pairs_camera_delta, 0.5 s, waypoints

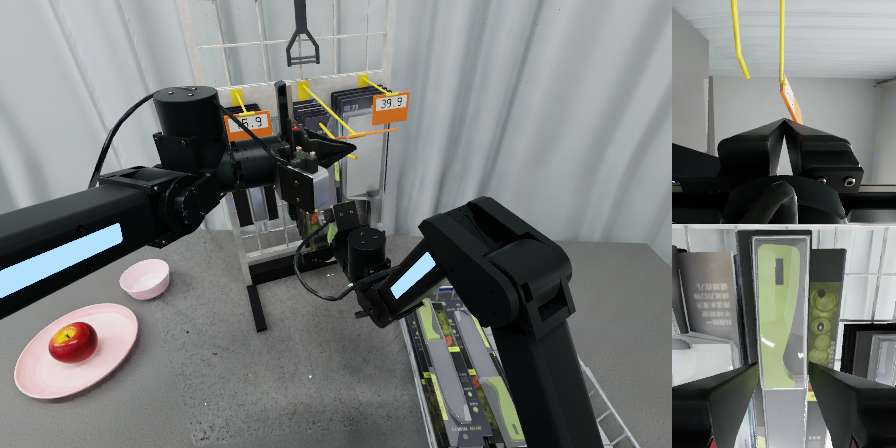R -10 6 740, -35 -51 79, -93 23 -27, 43. L 14 -98 449, 93 -21 29, 0 -81 -59, 0. Camera 709, -1 -80 -60

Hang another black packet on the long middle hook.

R: position x=+0 y=+0 z=+0 rotation rx=-0.1 ry=-0.1 rz=+0.2 grip=+24 | L: position x=+0 y=+0 z=+0
